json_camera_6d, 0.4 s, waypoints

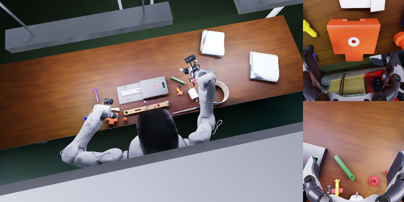R 259 -265 1275, -37 -56 74, 89 -45 10, 121. L -320 122 1374, 0 23 97, 99 10 -3, 114. Camera 1425, -1 -23 -97
{"right": {"position": [0.259, -0.265, 1.275], "rotation": [-0.275, -0.695, -0.664, 0.887, -0.450, 0.104], "gripper": 0.121}, "left": {"position": [-0.320, 0.122, 1.374], "rotation": [0.107, -0.967, 0.233, 0.994, 0.104, -0.027], "gripper": 0.114}}

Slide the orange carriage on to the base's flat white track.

{"right": {"position": [0.259, -0.265, 1.275], "rotation": [-0.275, -0.695, -0.664, 0.887, -0.450, 0.104], "gripper": 0.121}, "left": {"position": [-0.321, 0.136, 1.421], "rotation": [0.106, -0.967, 0.232, 0.994, 0.103, -0.025], "gripper": 0.114}}
